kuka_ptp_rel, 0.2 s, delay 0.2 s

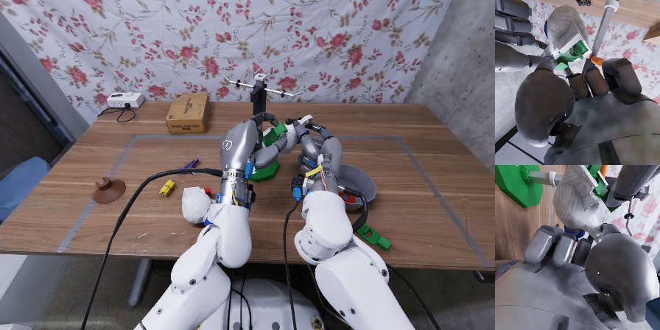R joints -73 -5 -23 -118 9 -7 -42, 552 -100 217, 83 55 14, -53 67 51, 20, tips -38 -146 234, -38 -176 234, -13 -138 139, 5 -143 129, 24 -148 124. L joints 67 11 33 -106 50 7 35, 521 -46 223, 63 -72 -29, 77 53 37, 19, tips -54 154 223, -54 182 224, -25 148 130, -6 152 122, 12 163 111. Camera 111 24 538, 69 1 -73, 0 -100 -1

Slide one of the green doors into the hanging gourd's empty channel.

R: GRIP(0.0)
L: PTP_REL {A1 -0.04, A2 0.04, A3 -0.02, A4 0.13, A5 -0.08, A6 -0.12, A7 0.09}
L: GRIP(36.8)
